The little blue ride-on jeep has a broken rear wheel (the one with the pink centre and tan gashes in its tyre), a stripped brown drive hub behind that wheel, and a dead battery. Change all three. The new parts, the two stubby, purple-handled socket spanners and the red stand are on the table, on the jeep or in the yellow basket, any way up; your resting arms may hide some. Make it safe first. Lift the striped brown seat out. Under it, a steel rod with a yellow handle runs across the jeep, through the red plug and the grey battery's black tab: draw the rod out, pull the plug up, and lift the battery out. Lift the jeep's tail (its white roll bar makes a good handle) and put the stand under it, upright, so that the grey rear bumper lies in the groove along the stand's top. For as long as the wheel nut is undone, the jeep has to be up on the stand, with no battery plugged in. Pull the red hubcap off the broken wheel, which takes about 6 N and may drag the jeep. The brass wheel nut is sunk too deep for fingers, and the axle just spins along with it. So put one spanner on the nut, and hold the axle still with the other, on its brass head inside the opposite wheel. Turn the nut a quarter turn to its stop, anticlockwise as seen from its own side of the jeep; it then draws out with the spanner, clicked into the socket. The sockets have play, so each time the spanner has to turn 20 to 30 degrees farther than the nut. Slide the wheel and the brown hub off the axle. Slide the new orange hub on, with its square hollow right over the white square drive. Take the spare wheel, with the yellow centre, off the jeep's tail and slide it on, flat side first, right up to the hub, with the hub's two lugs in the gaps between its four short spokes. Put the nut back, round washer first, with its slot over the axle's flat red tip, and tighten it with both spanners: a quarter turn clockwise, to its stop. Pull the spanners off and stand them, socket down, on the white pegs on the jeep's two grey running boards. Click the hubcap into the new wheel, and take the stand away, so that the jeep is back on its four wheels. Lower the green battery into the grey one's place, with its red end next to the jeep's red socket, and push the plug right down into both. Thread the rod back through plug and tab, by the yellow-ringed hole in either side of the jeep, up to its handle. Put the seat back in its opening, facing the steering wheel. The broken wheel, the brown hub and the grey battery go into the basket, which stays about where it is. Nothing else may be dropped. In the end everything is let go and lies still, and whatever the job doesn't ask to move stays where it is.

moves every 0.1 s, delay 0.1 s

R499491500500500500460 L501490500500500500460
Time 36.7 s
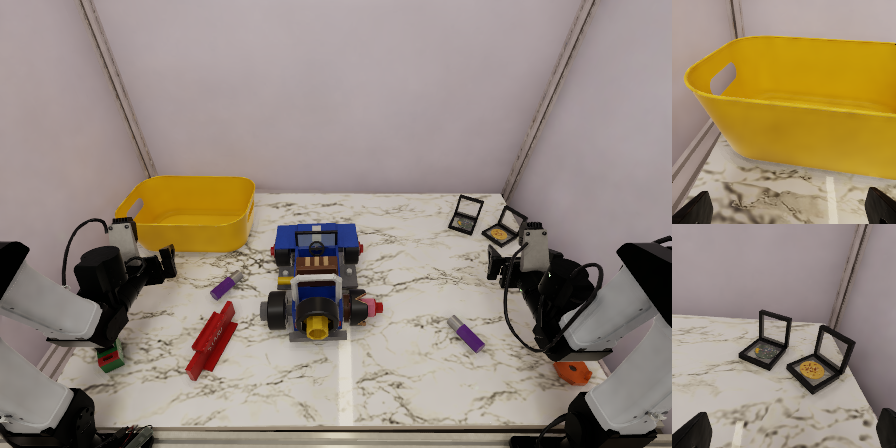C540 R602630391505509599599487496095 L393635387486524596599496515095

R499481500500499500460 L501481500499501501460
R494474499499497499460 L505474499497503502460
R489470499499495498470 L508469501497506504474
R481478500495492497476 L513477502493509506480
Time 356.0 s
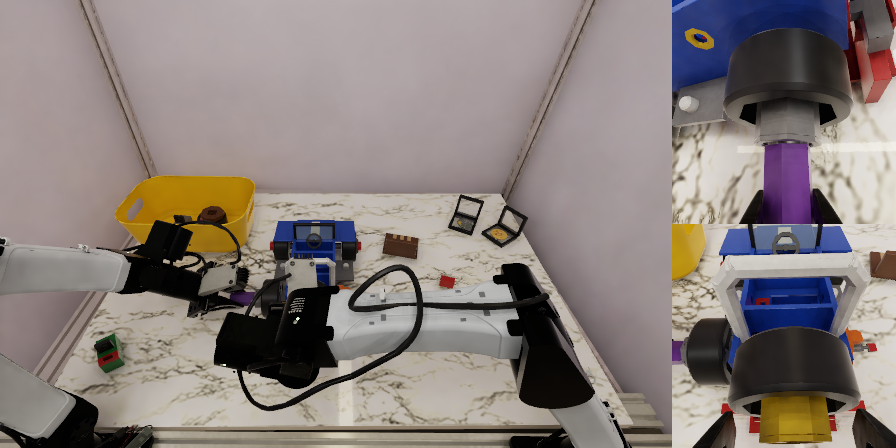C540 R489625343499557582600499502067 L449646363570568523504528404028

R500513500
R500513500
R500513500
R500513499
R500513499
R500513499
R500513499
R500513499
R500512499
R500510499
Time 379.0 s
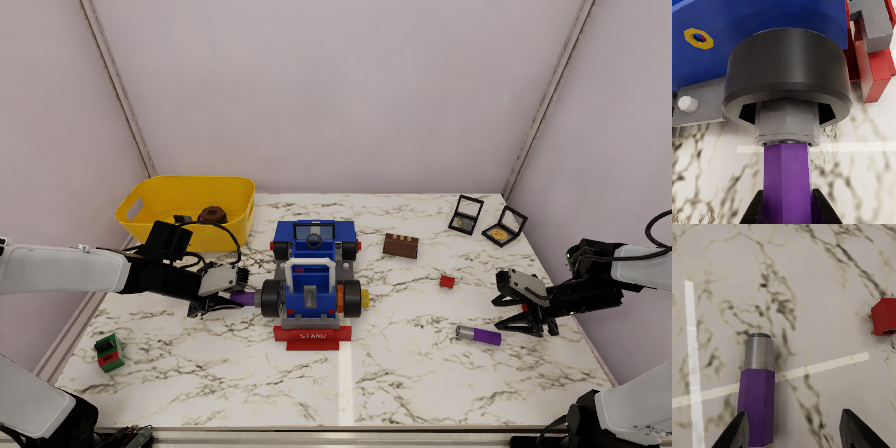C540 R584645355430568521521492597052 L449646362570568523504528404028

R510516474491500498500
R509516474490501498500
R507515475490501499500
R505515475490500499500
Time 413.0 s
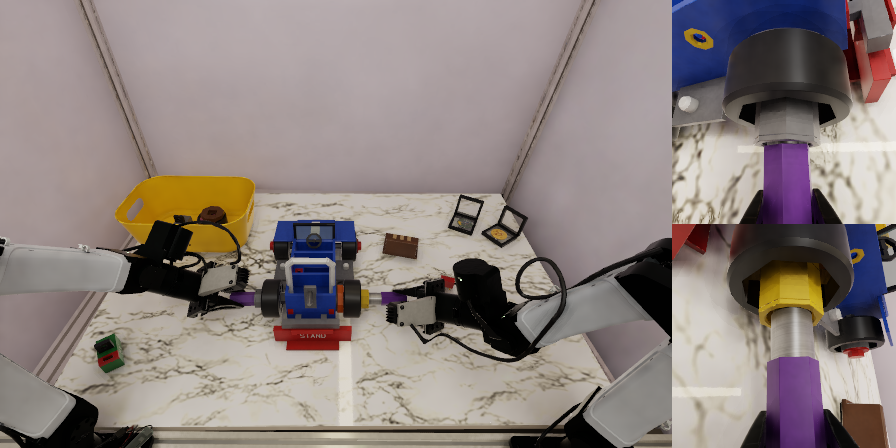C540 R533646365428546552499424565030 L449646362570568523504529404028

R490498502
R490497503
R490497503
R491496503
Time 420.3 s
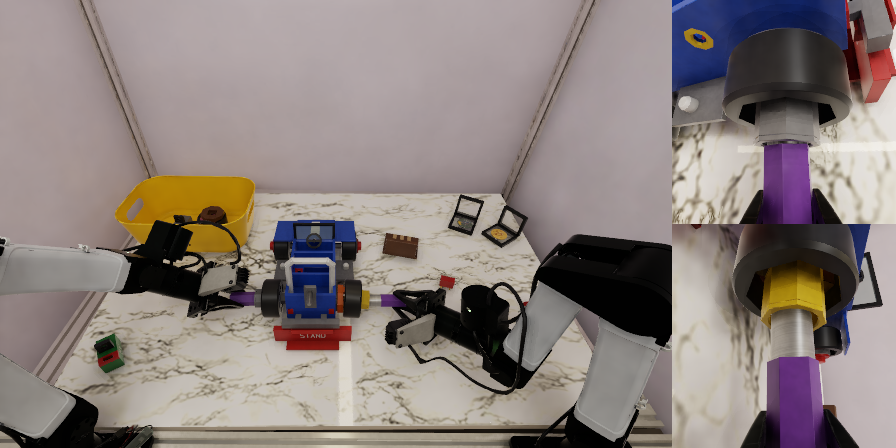C540 R533645365428525564499406535030 L449646363570568523504529404028

R502498501500502500490
R502497502
R502497502500503500490
R502497502500503500490
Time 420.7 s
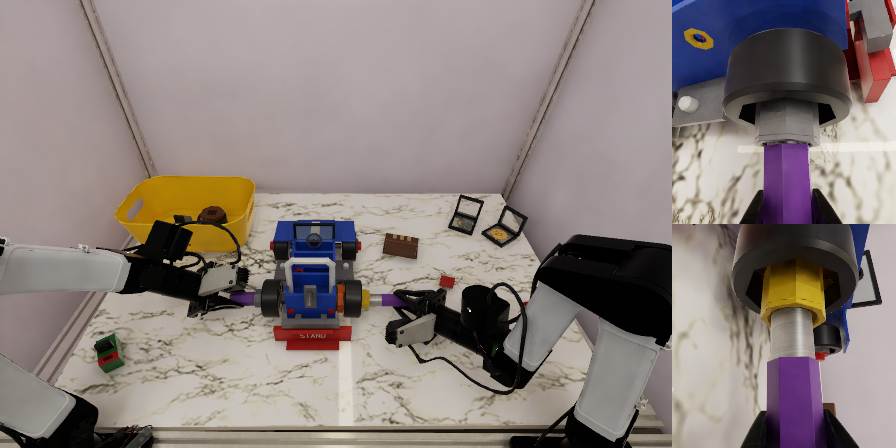C540 R533645365429525565499406535030 L449646363570568523504529404028

R501497501
R500497500
R499498500
R499498499
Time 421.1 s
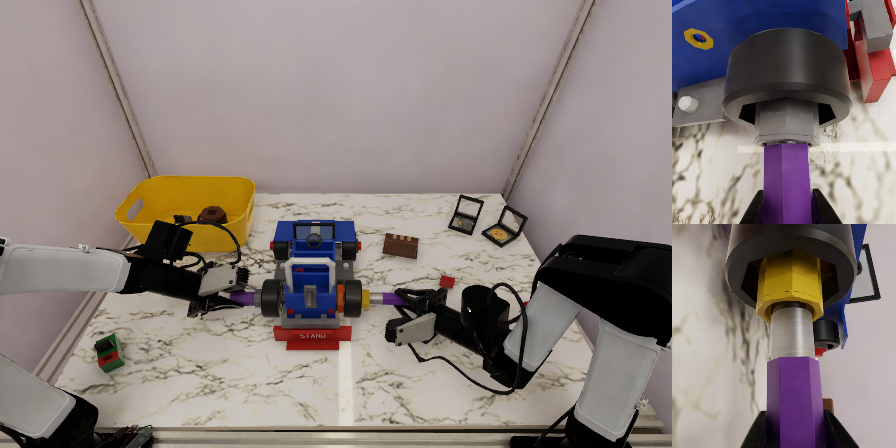C540 R534645366430525567499406534030 L449646363570568523504529404028

hold
hold
R499498499
hold
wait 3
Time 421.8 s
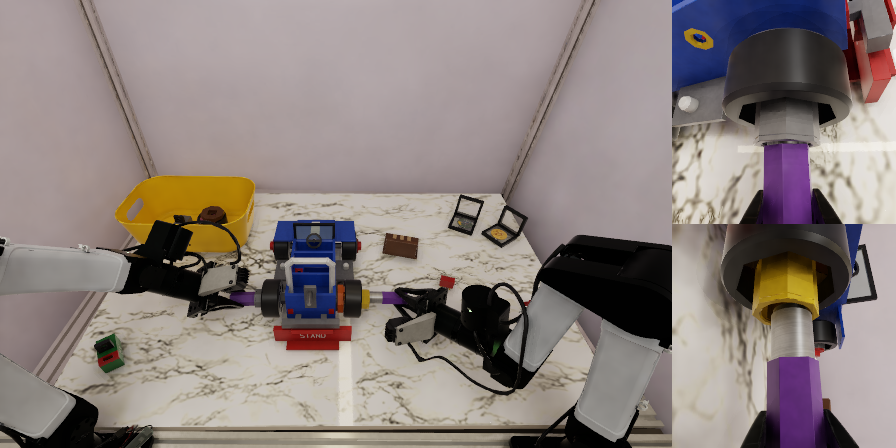C540 R534644366430524567500406534030 L449646363570568523504529404028

hold
hold
hold
hold
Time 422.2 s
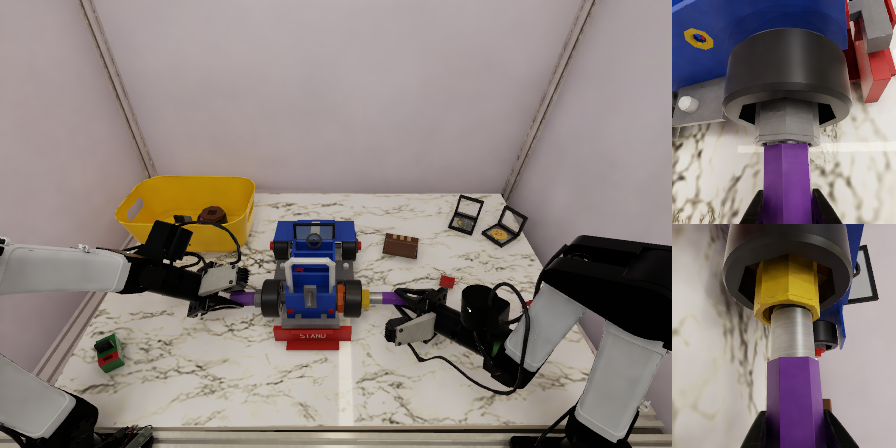C540 R533644366430525567499406534030 L449646363570568523504529404028

hold
hold
hold
R499499500500499501490
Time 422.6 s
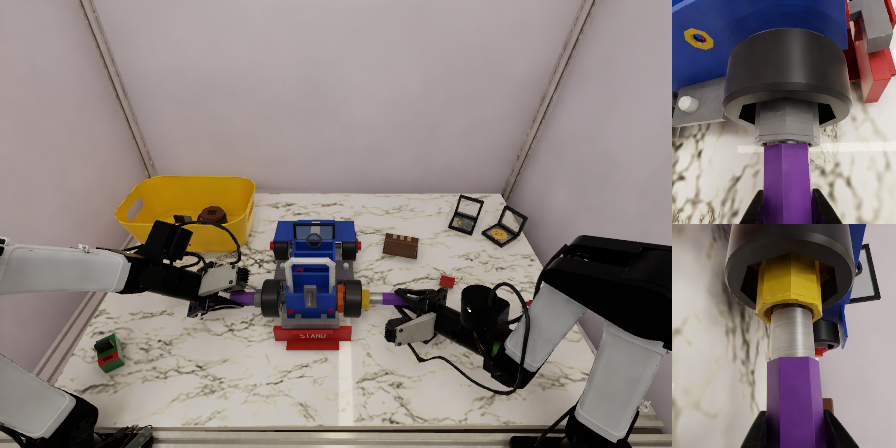C540 R533645366430526567499406535030 L449646363570568523504529404028

R498499500500498501490
R497500499
R497500500500497501490
R498500500
R498499500
hold
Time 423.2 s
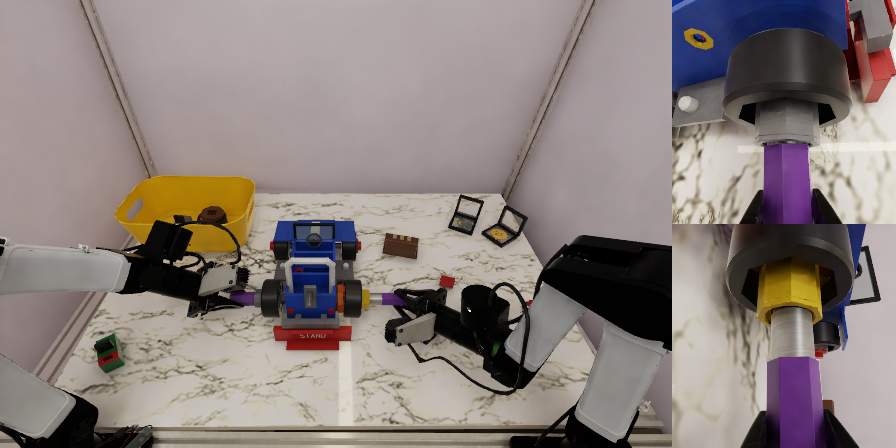C540 R533645365429526566499406535030 L449646363570568523504529404028

hold
hold
hold
hold
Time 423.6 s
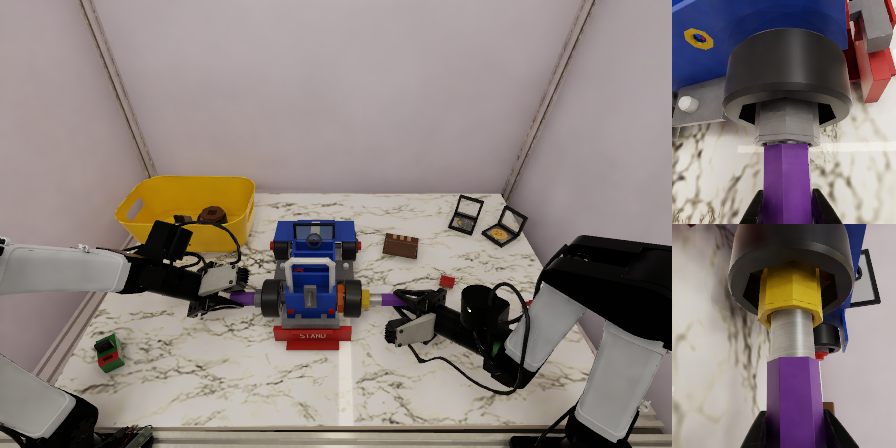C540 R533645365429526566499406535030 L449646363570568523504529404028

hold
hold
hold
hold
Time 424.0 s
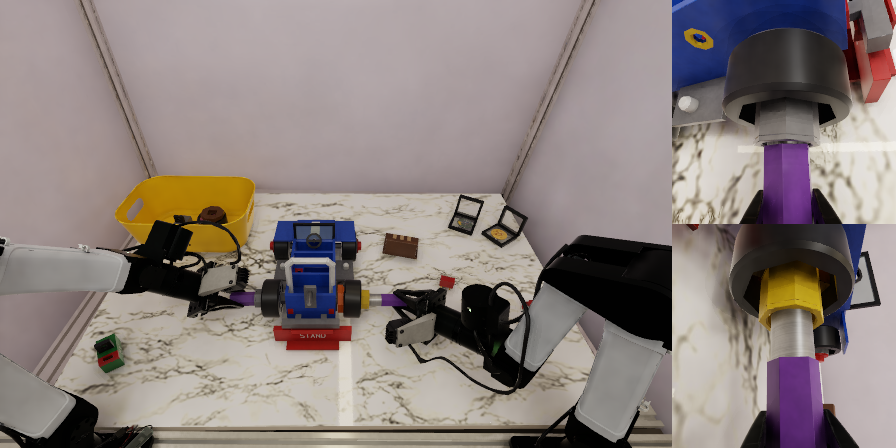C540 R533645365428525565499407536030 L449646363570568523504529404028

hold
hold
hold
hold
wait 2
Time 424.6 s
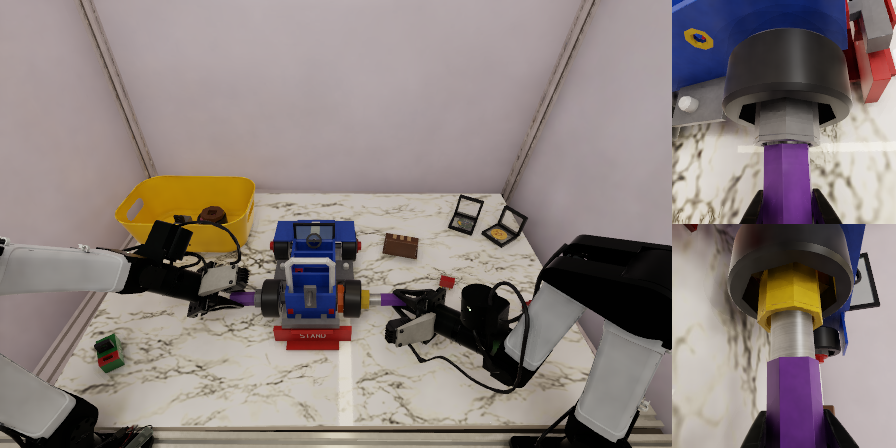C540 R532644365428525564499407536030 L449646363570568523504529404028

hold
R498500500
R496500501500502499490
R494500501
R494500501
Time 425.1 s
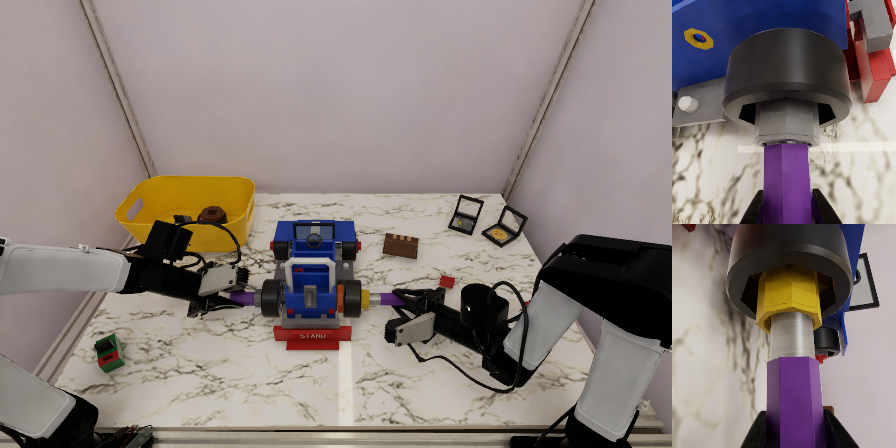C540 R532644365428525565500406535030 L449646363570568523504529404028

R493502500
R494504499499503499490
R495504500499503499490
R494503499
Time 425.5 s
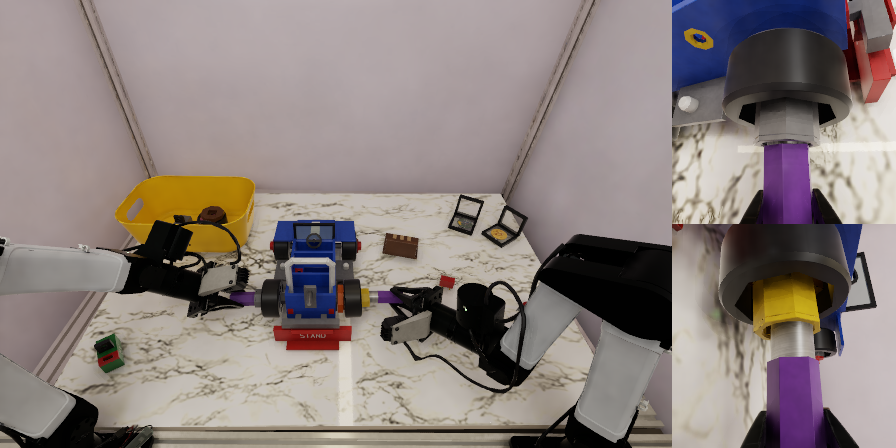C540 R531644366429524566500406534030 L449646363570568523504529404028

R494501498
R496499499
R496500499
R496499499
